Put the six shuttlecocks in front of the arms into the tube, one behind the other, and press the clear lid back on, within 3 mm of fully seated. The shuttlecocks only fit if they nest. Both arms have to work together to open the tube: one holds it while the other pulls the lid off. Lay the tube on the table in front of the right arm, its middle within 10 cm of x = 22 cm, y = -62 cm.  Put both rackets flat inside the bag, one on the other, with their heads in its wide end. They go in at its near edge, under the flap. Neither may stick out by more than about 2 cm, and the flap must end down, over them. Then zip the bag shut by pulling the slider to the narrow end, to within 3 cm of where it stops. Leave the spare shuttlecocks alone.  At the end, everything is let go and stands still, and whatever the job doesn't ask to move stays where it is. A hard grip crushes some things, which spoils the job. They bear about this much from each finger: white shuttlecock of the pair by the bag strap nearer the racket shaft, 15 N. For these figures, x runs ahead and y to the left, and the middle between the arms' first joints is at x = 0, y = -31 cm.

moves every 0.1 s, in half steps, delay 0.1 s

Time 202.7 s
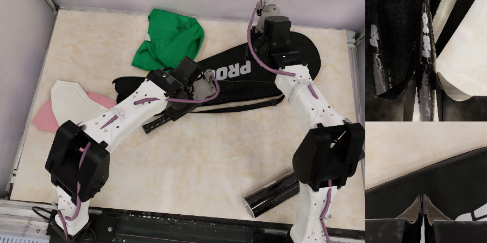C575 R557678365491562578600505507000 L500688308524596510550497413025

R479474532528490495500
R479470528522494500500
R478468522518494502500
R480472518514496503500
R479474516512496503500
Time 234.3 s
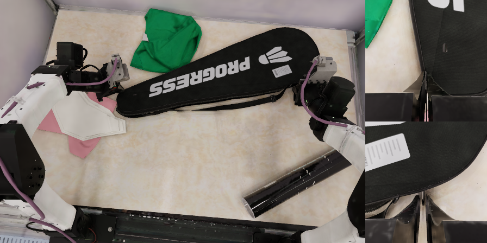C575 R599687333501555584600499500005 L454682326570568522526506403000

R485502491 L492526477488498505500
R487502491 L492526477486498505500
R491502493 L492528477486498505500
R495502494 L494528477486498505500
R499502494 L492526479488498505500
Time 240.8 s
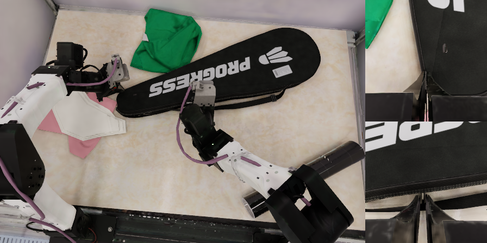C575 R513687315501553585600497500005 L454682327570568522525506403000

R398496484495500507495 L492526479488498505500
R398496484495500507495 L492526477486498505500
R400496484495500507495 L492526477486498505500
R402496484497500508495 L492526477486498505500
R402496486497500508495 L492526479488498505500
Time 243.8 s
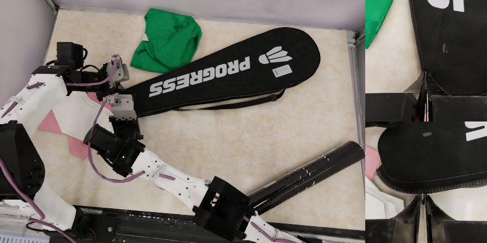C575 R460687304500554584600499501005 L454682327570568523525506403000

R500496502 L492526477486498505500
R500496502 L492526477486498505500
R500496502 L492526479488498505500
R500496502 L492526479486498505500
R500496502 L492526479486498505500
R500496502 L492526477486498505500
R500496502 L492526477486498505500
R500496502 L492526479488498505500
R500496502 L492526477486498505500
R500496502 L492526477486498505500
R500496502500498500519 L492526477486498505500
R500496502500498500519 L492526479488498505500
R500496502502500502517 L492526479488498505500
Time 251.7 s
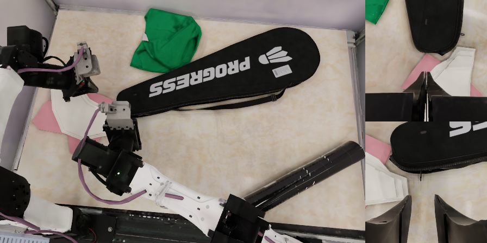C575 R461671294499554584600500501029 L442657316568571518526500403000

done
